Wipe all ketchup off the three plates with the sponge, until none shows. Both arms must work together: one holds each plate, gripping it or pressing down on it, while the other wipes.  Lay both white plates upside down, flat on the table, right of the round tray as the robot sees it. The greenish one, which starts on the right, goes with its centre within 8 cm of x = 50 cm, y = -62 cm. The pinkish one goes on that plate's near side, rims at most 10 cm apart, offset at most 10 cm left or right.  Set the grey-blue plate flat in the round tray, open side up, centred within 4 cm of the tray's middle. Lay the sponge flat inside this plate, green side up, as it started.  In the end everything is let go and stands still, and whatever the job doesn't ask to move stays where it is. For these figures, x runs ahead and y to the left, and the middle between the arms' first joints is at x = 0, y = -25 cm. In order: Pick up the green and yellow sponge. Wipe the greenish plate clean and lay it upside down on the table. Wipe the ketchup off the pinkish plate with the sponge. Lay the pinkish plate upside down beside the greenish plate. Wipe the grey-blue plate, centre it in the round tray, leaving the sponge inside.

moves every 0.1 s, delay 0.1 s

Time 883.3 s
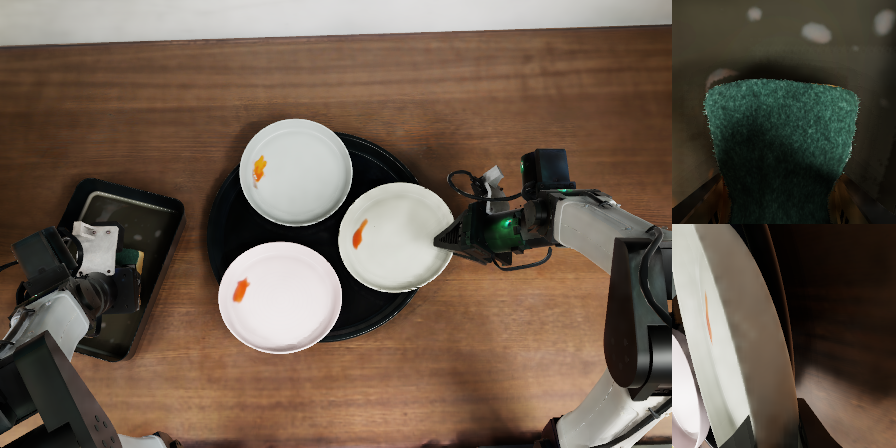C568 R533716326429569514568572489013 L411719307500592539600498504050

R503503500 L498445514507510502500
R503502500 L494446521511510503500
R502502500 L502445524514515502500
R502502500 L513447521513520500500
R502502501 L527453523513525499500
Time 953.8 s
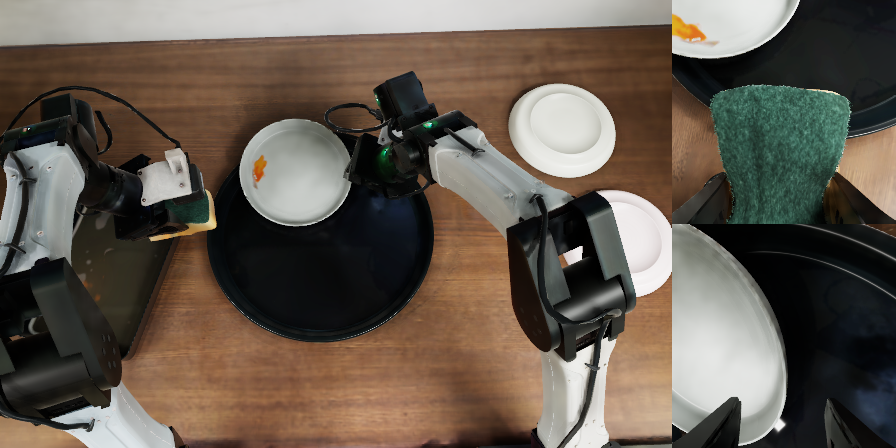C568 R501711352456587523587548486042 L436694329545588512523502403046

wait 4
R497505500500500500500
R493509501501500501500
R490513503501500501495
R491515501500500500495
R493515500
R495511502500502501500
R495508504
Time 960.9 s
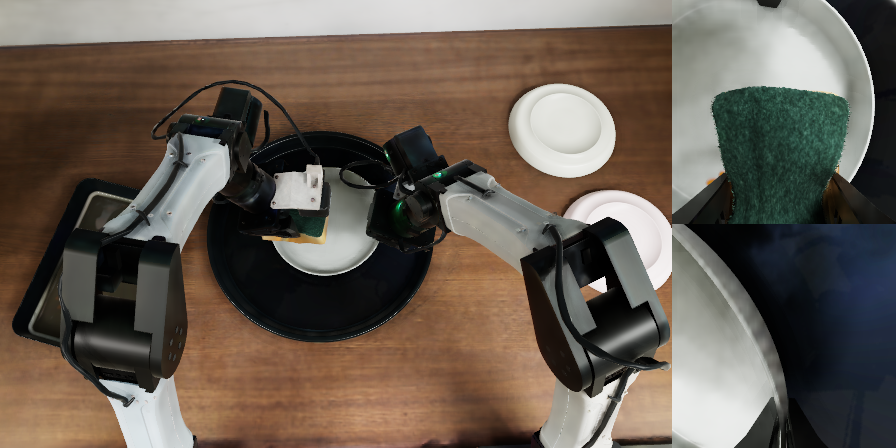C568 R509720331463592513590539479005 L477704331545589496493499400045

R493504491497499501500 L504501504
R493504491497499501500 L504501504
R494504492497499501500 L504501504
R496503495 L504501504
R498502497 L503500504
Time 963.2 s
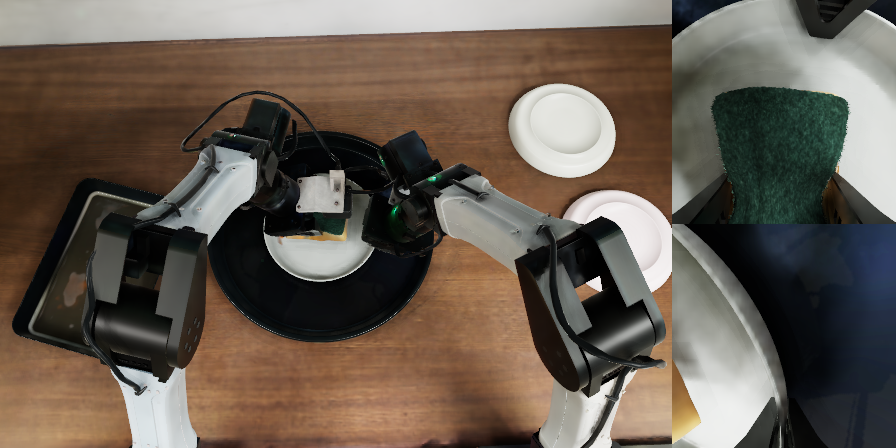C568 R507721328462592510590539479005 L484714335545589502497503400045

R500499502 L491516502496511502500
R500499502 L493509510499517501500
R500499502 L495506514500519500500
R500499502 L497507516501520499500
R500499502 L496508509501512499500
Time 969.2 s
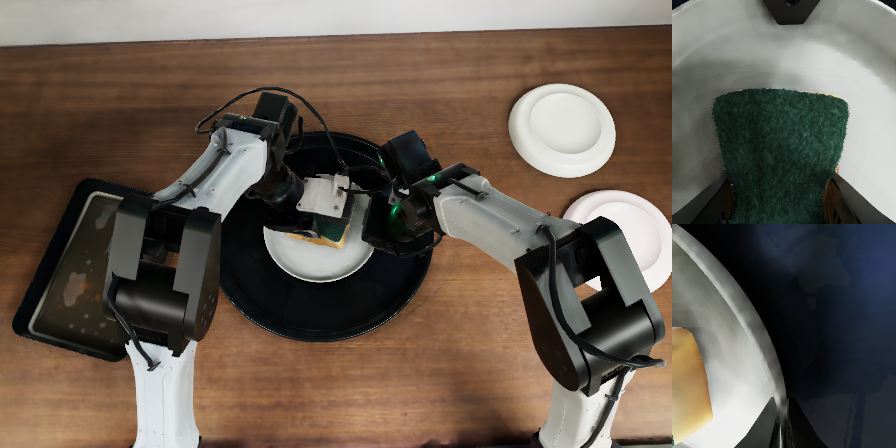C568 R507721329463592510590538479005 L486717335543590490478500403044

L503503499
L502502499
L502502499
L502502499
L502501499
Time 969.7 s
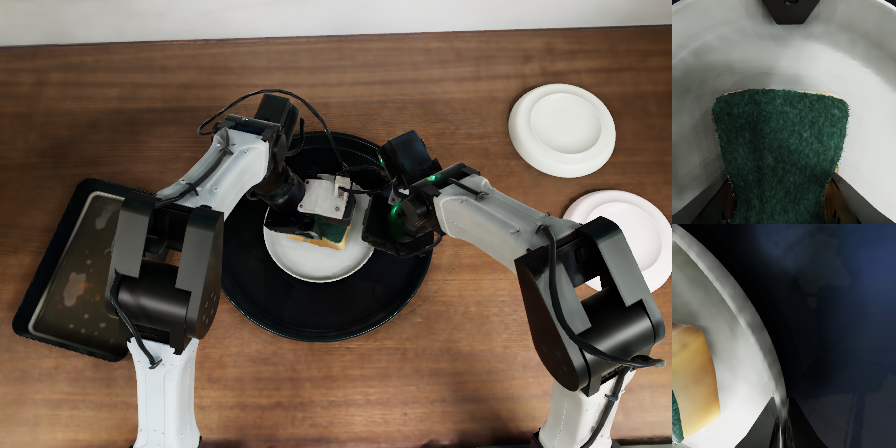C568 R507721329463592510590538479005 L486717335544589489477499403044

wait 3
R499499500500500500514 L500501500500500500540
R497498501500500500508 L501500500500500500540
R496498501500500500515 L499498501501500500522
R494497501500500500510 L497495503
R495495501500500500506 L497492504
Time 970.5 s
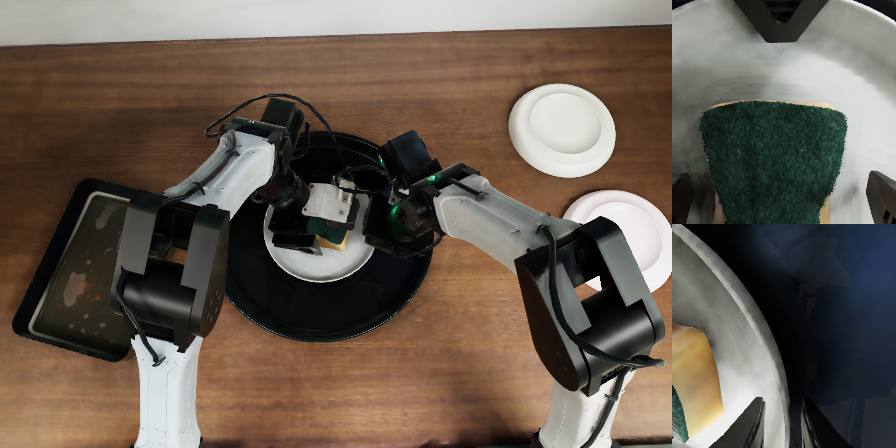C568 R507721329463592510590538479025 L487719334543589487476498403085

R495492501 L496489503
R497486502 L496481503
R498479502 L495472503
R500466503503499502500 L495456506503499500500
R502456504503499502500 L494442512506498499500
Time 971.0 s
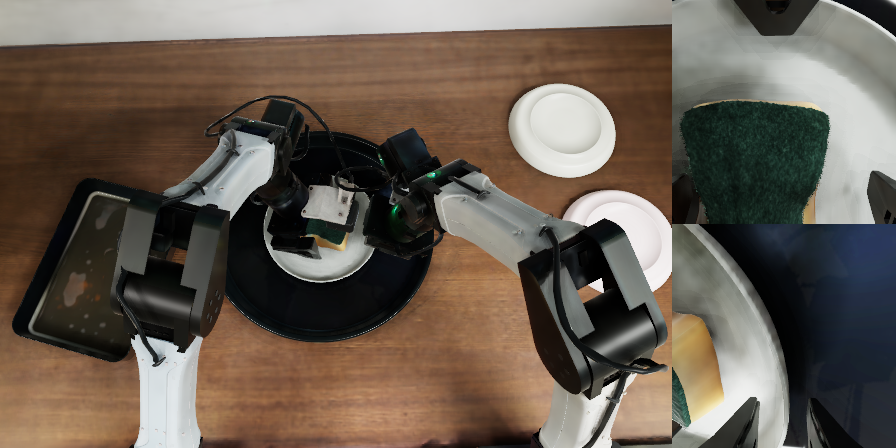C568 R508717327464593507590536478025 L486717331542589482476492403085

R506446503504499502500 L489430514509494498500
R510441502504499502500 L484427511510489497500
R515438500504499502500 L476430505509482497500
R518437499504499503500 L472433500507477497500
R516444498504498503500 L470442493504475497500
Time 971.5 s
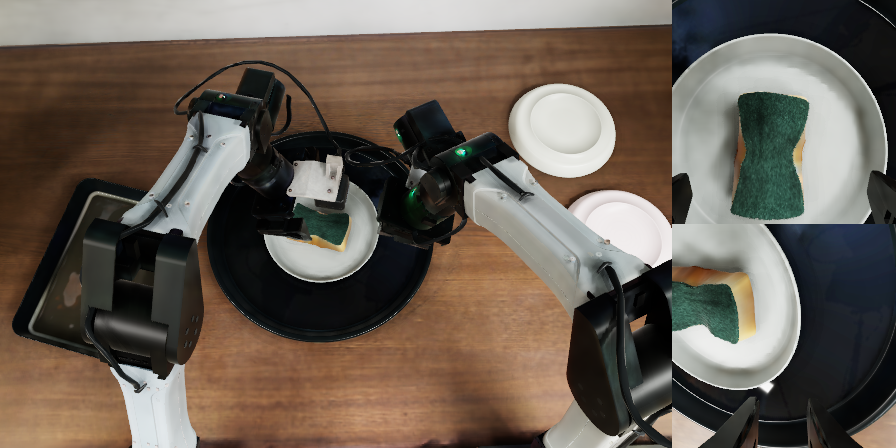C568 R513694324465593507590536477025 L481694333546589496488502401085

R514452497504498503500 L471453489501476497500
R508466498503497503500 L478466489499480497500
R505475499503498503500 L483475491498484498500
R502485502502498503500 L489484493498489499500
R500490502501498502500 L492489494499493499500
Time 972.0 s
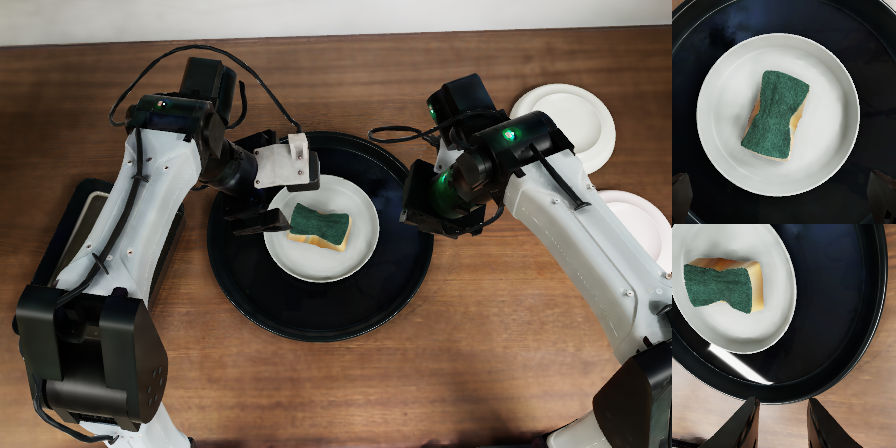C568 R518682322464593510590537478025 L474682330547588507509503400085

R499493502501498502500 L493490495500495499500
R498495502 L494490496500496499500
R498495502 L494489497501496500500
R498495502 L494489497501496500500
R498496502 L495491497
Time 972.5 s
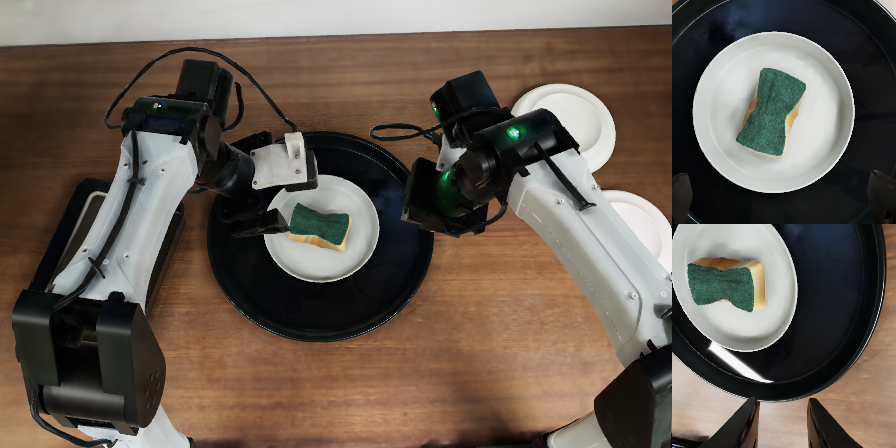C568 R518680322464593510590538479025 L473681329548588508511503401085

R499498501 L496495498
L498500499
L499502500
hold
hold
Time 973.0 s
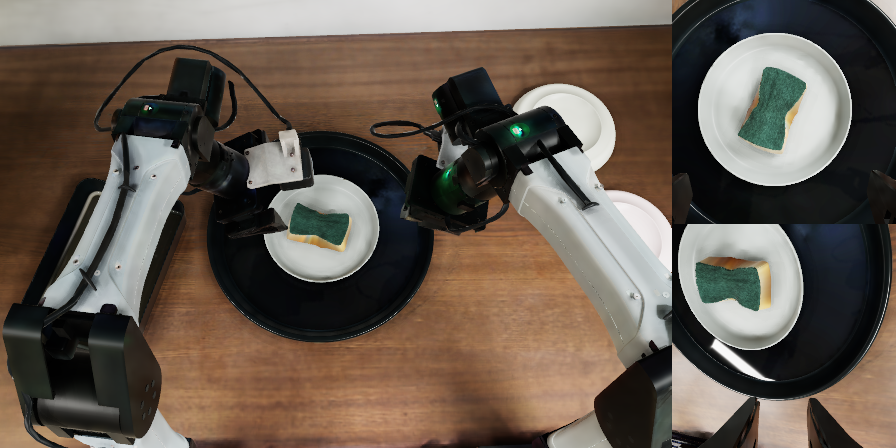C568 R518679322462592510590539480025 L472680328548587509513503401085

hold
hold
hold
hold
hold
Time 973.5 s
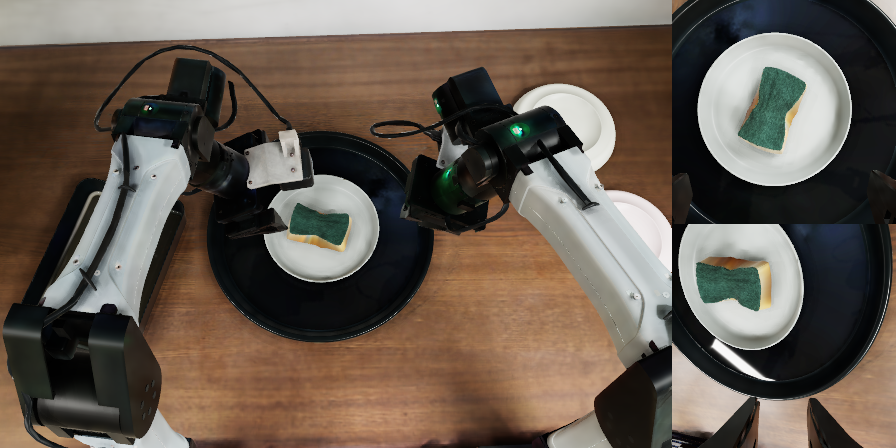C568 R518679322462592510590539480025 L472680328548587509513503401085

hold
hold
hold
hold
hold
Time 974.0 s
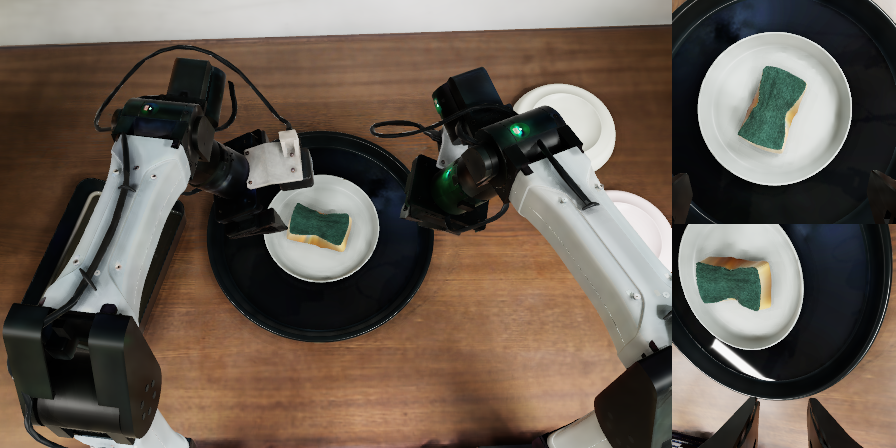C568 R518679322462592510590539480025 L472680328547588509513503401085

done
